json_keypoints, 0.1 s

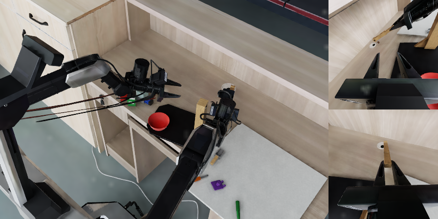R 682 -164 95, 88 35 -33, 37 -93 0, 18. L 591 12 126, 63 -74 -24, -77 -55 -33, 42. Camera -151 -547 1073, 50 43 -75, 65 -76 0
{"right": {"points": [576.4, -206.0, 135.1, 674.6, -146.5, 95.4, 688.6, -181.5, 95.4]}, "left": {"points": [515.2, 100.7, 155.4, 567.4, -4.6, 116.1, 614.8, 29.4, 136.6]}}

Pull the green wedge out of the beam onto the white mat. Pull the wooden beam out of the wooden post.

{"right": {"points": [577.1, -203.6, 128.8, 678.8, -152.4, 89.7, 686.2, -171.0, 89.8]}, "left": {"points": [515.1, 100.6, 155.6, 567.5, -4.6, 116.3, 614.8, 29.4, 136.8]}}
